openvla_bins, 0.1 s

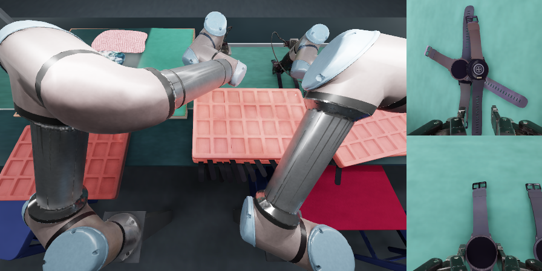R 453 -385 886, -1 6 100, 100 0 1, 42. L 25 -346 795, -6 9 99, 16 98 -8, 36. Camera 649, 0 -40 -91

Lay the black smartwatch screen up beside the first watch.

128 128 128 128 128 128 24 128 128 129 128 128 128 106
